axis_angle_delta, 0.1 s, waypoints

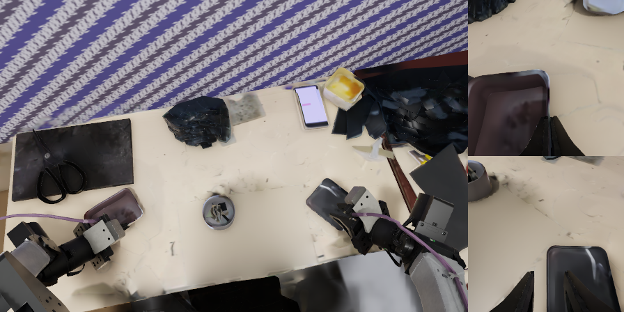R 264 -209 99, 55 61 -57, 75 -67 1, 22. L 248 279 43, 56 -63 -54, -81 -55 -20, 1. Camera 62 27 875, 40 -1 -92, -1 -100 0

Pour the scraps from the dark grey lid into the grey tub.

right position: 0.0 0.0 -0.1; rotation: 0.03 -0.98 0.19 0.5; gripper: 2.3
left position: -0.6 -0.2 -1.0; rotation: 0.83 0.41 -0.39 2.0; gripper: 0.0
